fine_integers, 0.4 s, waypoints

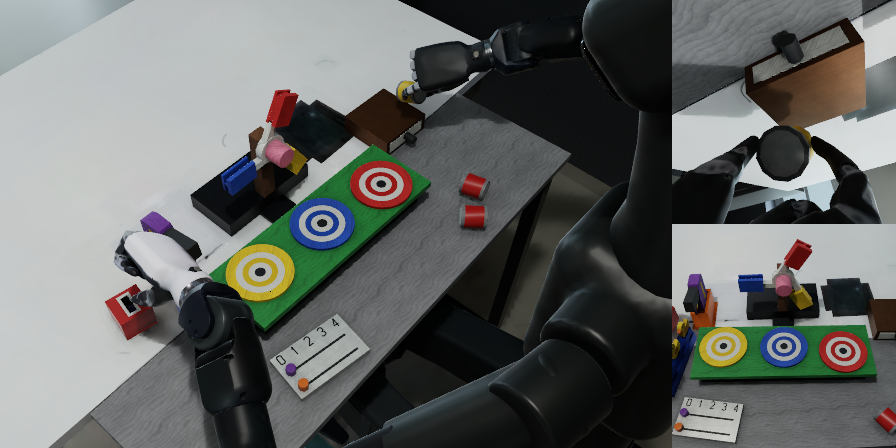R 560 -290 101, 58 -10 -81, 39 91 16, 42, tips 12 92 170, 12 150 187, -2 93 119, -22 96 123, -41 100 123. L 566 351 147, 46 30 -83, 82 -51 27, 49, tips 31 98 166, 32 168 174, 30 105 106, 50 108 102, 68 113 99. Camera -67 579 1036, 43 -45 -78, -72 -70 0
55989,-28994,10127,5688,24529,468,4158,1242,9187,16997,1242,15010,18652,-216,9275,11854,-2155,9643,12338,-4072,9984,12256,56563,35058,14739,-25639,-15455,-8981,4881,3063,9773,16623,3234,16758,17411,3042,10537,10573,5045,10790,10227,6752,11344,9927

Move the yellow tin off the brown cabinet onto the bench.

54099,-30186,10201,8929,26006,679,2358,1243,9158,17005,1241,15030,18653,-215,9275,11853,-2155,9643,12338,-4072,9984,12256,53086,33924,16210,-27300,-12602,-11807,5636,3063,9773,16623,3234,16758,17411,3042,10537,10572,5045,10791,10227,6752,11344,9927
